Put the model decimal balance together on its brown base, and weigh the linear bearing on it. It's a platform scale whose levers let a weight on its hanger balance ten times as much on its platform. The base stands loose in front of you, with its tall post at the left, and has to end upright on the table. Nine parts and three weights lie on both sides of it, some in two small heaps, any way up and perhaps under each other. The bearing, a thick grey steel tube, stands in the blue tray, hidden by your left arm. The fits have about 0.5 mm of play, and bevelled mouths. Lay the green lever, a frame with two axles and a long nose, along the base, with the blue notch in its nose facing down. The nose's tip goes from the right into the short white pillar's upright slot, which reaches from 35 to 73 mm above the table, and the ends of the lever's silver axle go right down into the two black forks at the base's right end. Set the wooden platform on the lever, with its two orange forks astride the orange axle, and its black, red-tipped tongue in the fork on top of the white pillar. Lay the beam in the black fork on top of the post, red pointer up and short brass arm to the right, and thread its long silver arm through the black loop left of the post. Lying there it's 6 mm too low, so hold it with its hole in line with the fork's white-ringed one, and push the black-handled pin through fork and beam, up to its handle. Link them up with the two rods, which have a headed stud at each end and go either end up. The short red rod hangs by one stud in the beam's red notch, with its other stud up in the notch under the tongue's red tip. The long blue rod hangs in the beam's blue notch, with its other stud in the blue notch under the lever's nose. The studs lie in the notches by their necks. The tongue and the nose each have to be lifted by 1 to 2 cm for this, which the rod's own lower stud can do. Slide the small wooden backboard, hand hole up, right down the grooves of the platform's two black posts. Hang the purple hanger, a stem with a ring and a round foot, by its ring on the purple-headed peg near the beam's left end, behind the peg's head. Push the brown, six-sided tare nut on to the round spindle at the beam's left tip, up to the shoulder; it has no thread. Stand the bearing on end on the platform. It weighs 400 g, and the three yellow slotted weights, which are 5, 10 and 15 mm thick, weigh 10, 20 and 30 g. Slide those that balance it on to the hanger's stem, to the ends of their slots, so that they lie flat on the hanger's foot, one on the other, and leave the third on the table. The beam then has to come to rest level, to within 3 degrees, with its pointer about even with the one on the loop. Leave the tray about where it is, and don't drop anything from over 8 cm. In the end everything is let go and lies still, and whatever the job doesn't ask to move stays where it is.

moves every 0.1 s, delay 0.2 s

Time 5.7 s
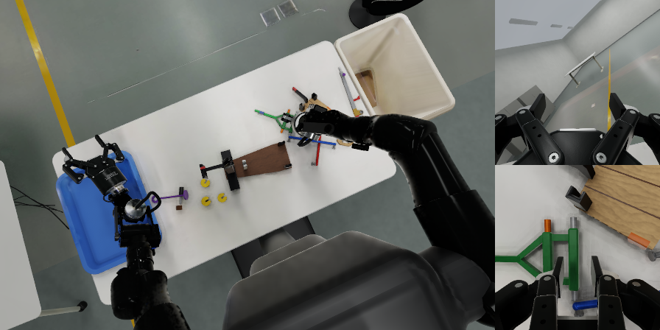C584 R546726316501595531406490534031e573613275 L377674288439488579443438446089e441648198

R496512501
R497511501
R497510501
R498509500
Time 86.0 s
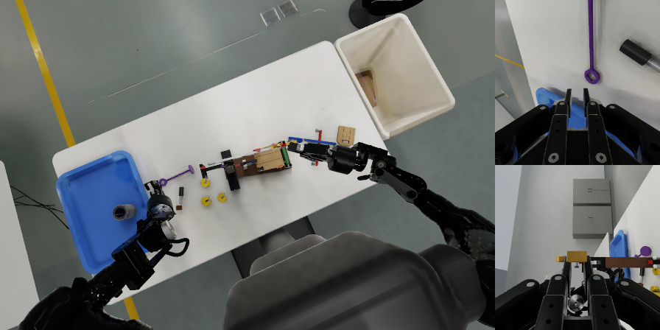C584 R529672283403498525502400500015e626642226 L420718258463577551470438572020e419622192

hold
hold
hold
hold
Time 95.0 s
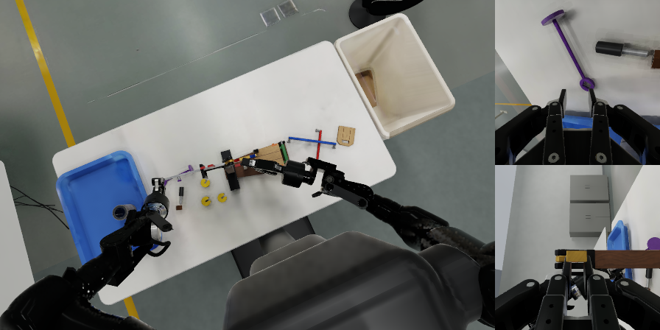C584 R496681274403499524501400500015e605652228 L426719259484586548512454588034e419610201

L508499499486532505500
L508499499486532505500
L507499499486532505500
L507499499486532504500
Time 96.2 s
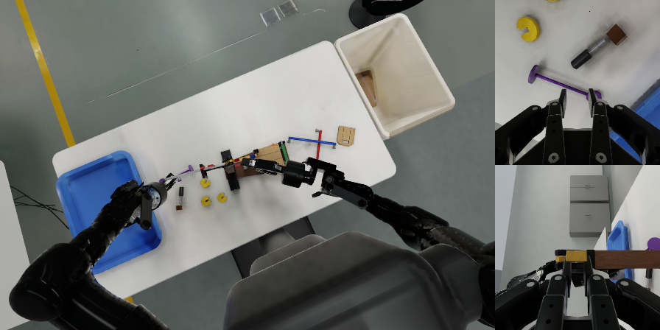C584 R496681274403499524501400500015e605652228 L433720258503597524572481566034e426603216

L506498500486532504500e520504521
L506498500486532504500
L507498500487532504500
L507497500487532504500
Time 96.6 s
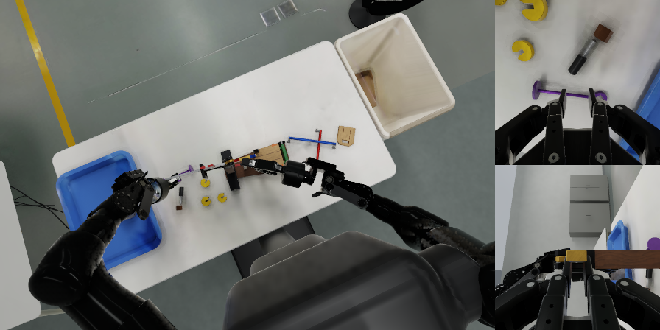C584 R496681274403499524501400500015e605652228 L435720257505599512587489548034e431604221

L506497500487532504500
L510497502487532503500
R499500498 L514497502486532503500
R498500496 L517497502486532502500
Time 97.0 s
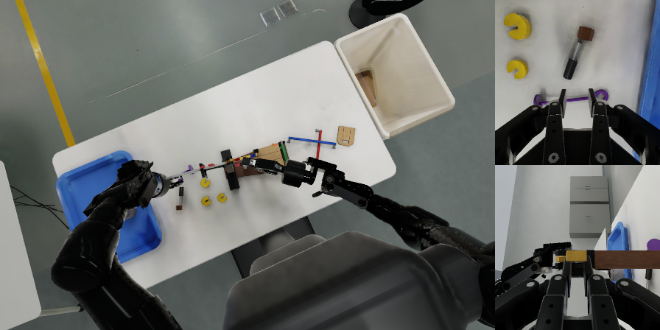C584 R497681274403499525501400500015e605652228 L433720256502600501596498527034e435605226

R497500494 L518498502489525501500
R495499492 L520499502492518499500
R494499490500496501490 L521500502495511497500
R492497489500496501490 L522500503497507496500
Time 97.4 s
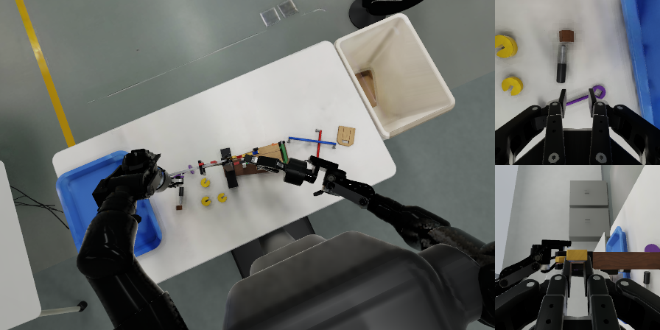C584 R498682277404500527500400499015e606652228 L432719256496600491600504505034e440607229

R492497488500496501490 L522501503498505495500
R491496488500496501490 L522501503499503495500
R491496488500496501490 L522501504500502495500
R491496488500496501490 L522502504500502495500
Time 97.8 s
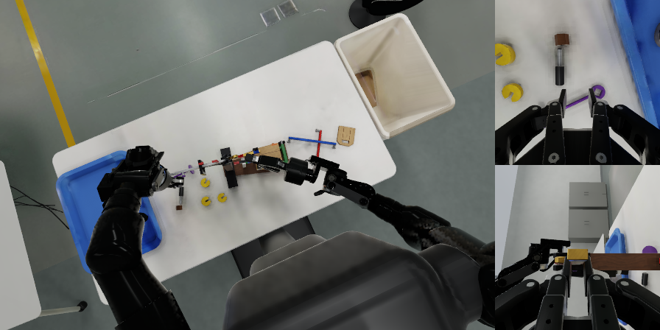C584 R499682277404500528500400499015e606652228 L432719256495599488600505500034e442608230

R491496488500496501490 L522502504500501495500
R491496488500496501490 L522502504500501495500
R491496488500496501490 L523502504500501495500
R491496488500496501490 L523502504500501495500
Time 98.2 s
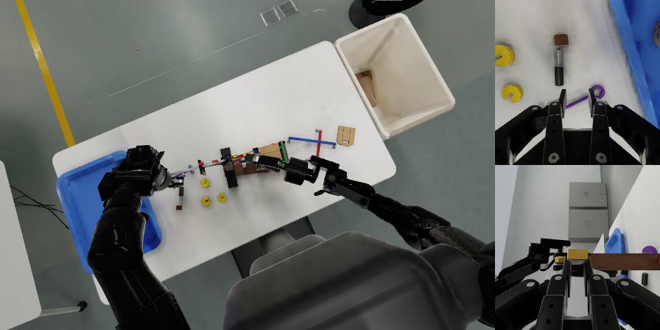C584 R499682277404500528500400499015e606652228 L432719256494599488600506500034e442609230

R491496488500496501490 L523501504501501495500
R491496488500496501490 L500500500500500500500
R491496488500496501490
R491496488500495501490 L499500500
R491496488500495501490 L495500500
R491496488500496501490 L496500501
R492496489500496501490 L498500501
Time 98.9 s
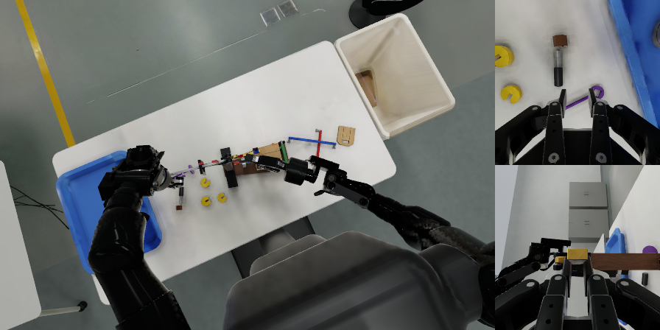C584 R498682276404500527500400499015e606652228 L431719255494599488600506500034e442609230

R493497490500497501490
R493497490500497501490
R493497490500497501490
R494498491500497501490
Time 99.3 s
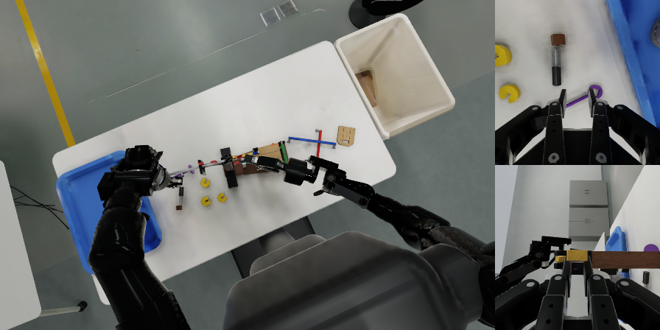C584 R498682276404499527500400499015e605652228 L430719256494599488600506500034e442609230

R494498491500497501490
R495498491500497501490
R495498491500497501490
R495498491500497501490
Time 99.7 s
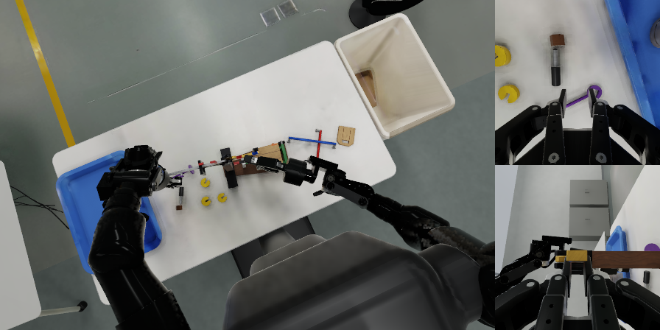C584 R498682276404499527501400499015e605652228 L430719255494599488600506500034e442609230

R495498492500497501490
R495498492500497500490
R495498492499497500490
R495498492
R494498493499498500490 L498500499
R493498495500499500490 L495500498
R492498496500501501490 L491500496
R491498498 L487500495
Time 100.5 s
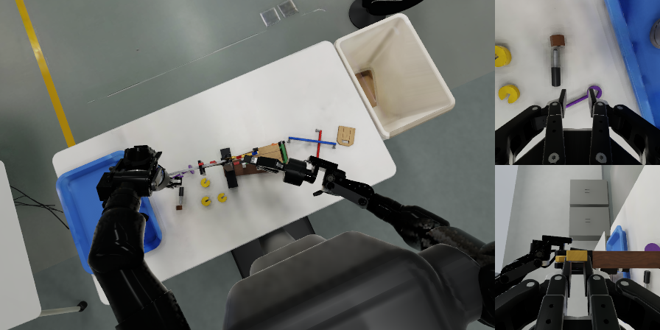C584 R498681276404499526501400499015e605652228 L430719255495599488600505500034e442609230

R493498498e497500502 L482500492
R495500498 L478500490
R497501499 L477500489501492501500
R498501499 L479500489501484501500
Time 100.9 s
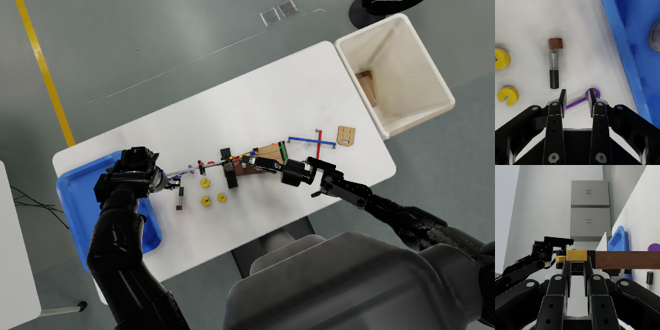C584 R496681275404498527502400499015e604652228 L428719254496599487600504500034e441609229

L485500490501477501500
L491500493501472501500
L495500495500469501500
Re504498506 L498499496500467501500
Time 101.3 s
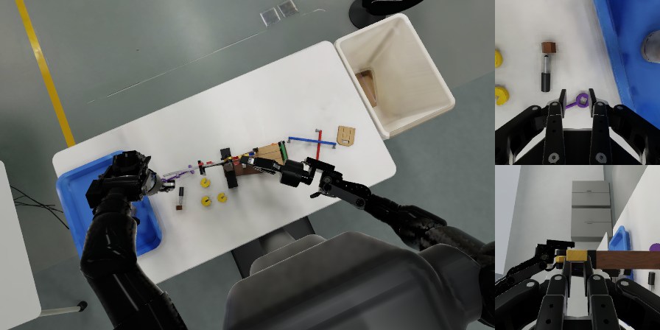C584 R495681275404498527502400499015e604652229 L425719251498599488599504515034e438609227

Re504498506 L500499496500466501500
L501499497500465501500
L502499496500465501500
L503500496500465501500
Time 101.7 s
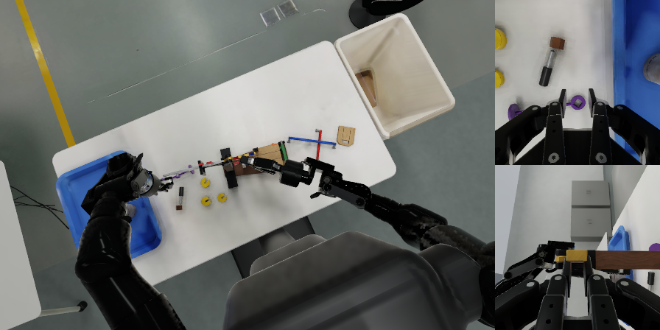C584 R495681275404498527502400499015e605652230 L425719251500599488592504540034e436610225

L504500496500465501500
L504500496500464500500
L504500496500464500500
L504499496499464500500
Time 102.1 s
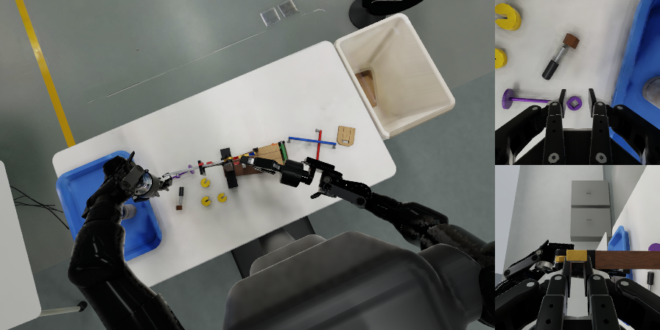C584 R495681275404498527502400499015e605652231 L426719251503599489580504560034e434609224

L504499496499464500500
L504499496499464500500
Re502498504 L504500495499464500500e495492497
Re503498504 L504500495499464500500e496491497
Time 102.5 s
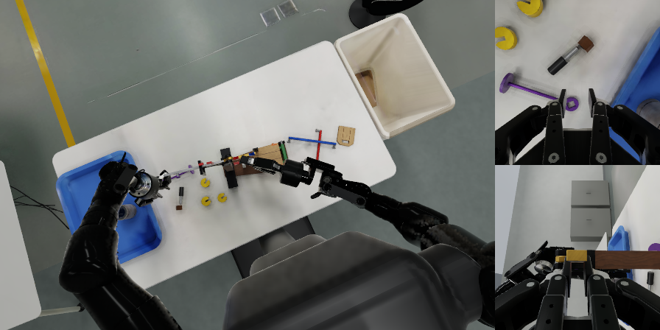C584 R495681275404498527502400499015e605651231 L428719251506599491561503579034e432609222

L504500495499464501500
L502498497499464501500
L502498497499464501500
L502498496499464501500
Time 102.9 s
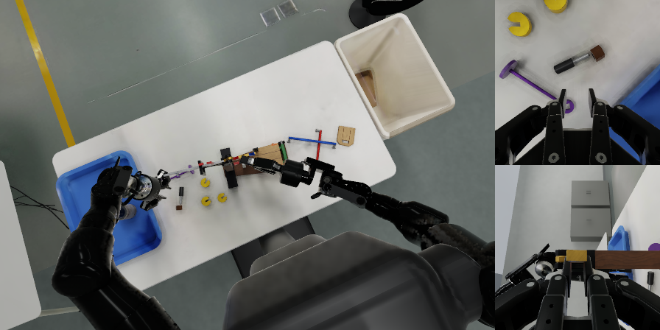C584 R495681275404498527502400499015e605651231 L429719251509599494535503594034e431607221

L502498496500464501500
L503498497500464501500e495489496
L503498497500464501500e495489496
L503498497500464501500
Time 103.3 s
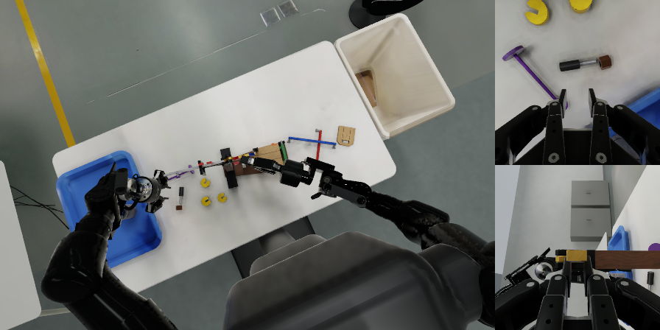C584 R495681275404498527502400499015e605651232 L430719250510599496512503599034e429606219

L502499496499464501500
L502499496499464501500
L502499496499464500500
L503499497500464500500
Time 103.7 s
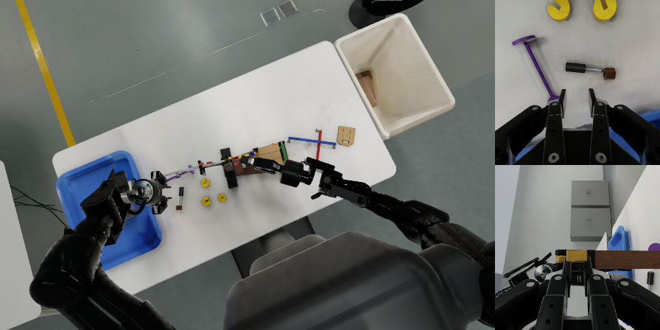C584 R495681275404498527502400499015e605651232 L431719250510599499484502599034e428604218

L504498497500464500500
L504499496500464500500
L504499495499465500500
L504500494499465500500
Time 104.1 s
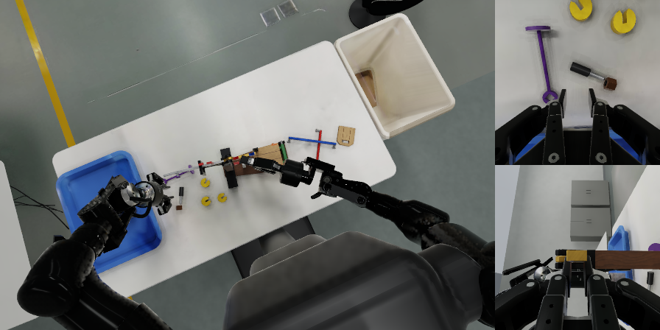C584 R495681275404498527501400499015e605651232 L432719251510599504458501591034e426603216

L504500494499465500500
L505500494499464500500
L505500493499464500500
L505500493499464499500
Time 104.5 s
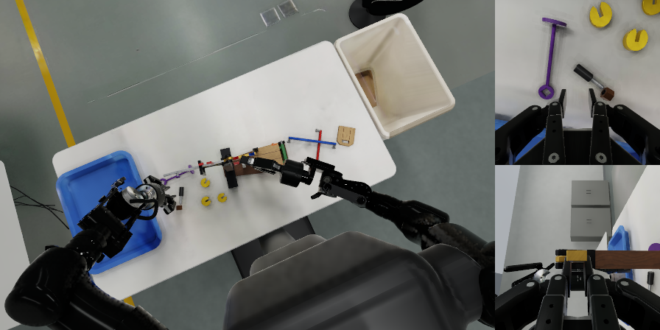C584 R495681275404498527502400499015e605651232 L433719250509599507436500576034e424603213

L505500493499465499500
L505500493499465499500
L505500493499465499500
Re502498505 L505500493499465499500
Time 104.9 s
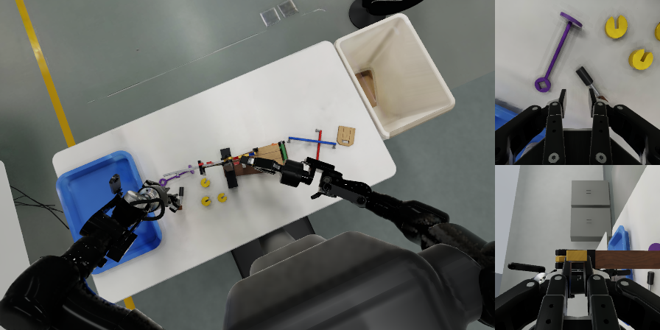C584 R495681275404498527502400499015e605651232 L434719250507599510417500556034e422604210

Re502498505 L505500492499465499500e496503493
L505500492499465499500e498503495
L505500492499465499500
L505500493499464499500
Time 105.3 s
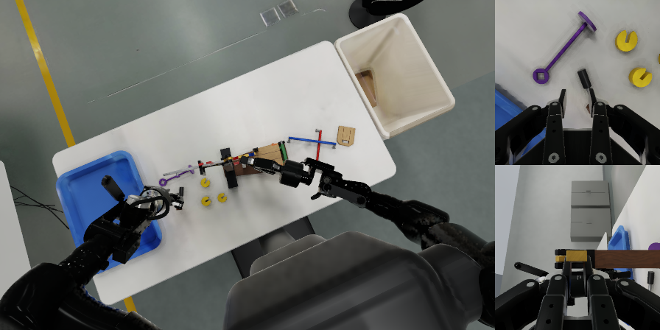C584 R495681275404498527502400500015e605651232 L435719249504599512404501529034e421605207

L504500494499472500500
L503500495499480500500
L502500495499487500500
L502500496499492499500
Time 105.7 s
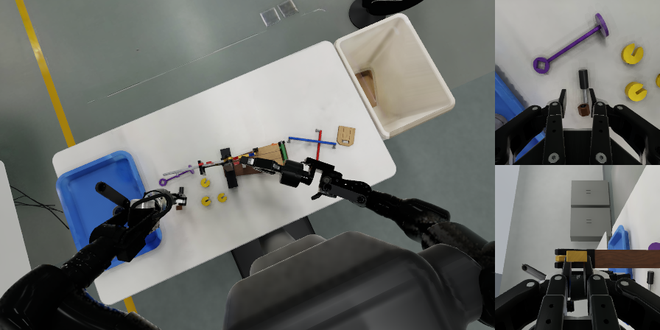C584 R495681275404498527501400499015e606651233 L435719248501599513400500507034e420605207

L502500497499495499500
L502500498499497499500
L501500499
L501500499
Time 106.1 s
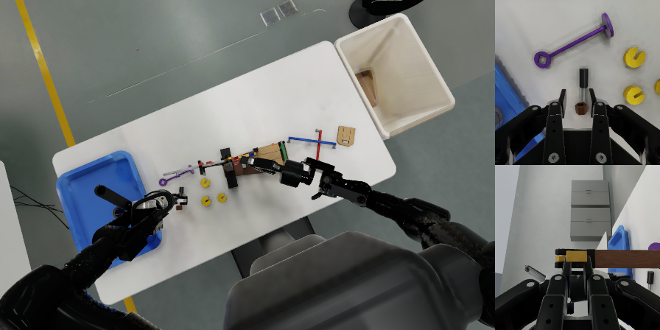C584 R495681275404498527502400499015e606651233 L436719248501599512400501502034e420606206

hold
hold
hold
hold
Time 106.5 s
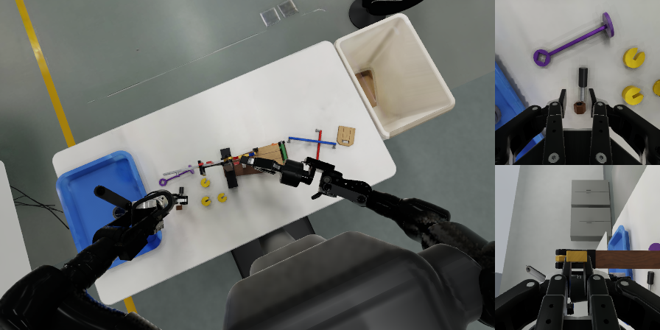C584 R495681275404498527502400499015e606651233 L436719248501599512400501500034e420606206

hold
hold
hold
hold
L503507508500501501500
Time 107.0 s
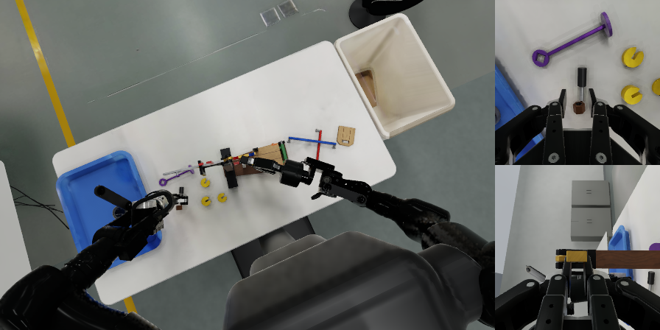C584 R495681275404498527502400499015e606651233 L436719248502599512400502502034e420606206

L507513514
L510517519500502501500
L511515516
L509517513
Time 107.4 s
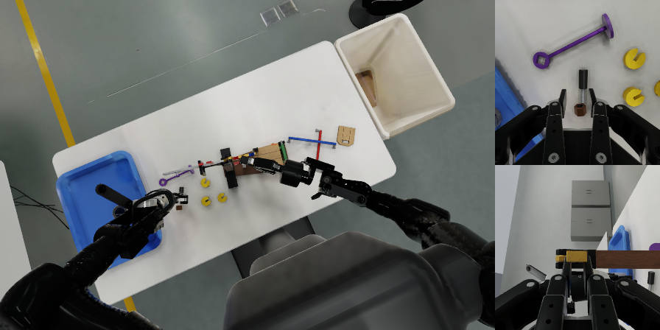C584 R495681275404498527502400499015e606651233 L436721249501599512400500503034e421607208

L507518509
L506518506
L505517505
L504514504
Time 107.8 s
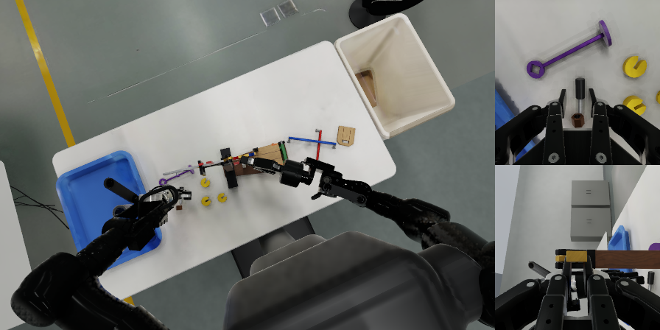C584 R495681275404498527502400499015e606651233 L437725252500599511400500504034e423611211

L503512504
L503511503
L503511502
L503509502
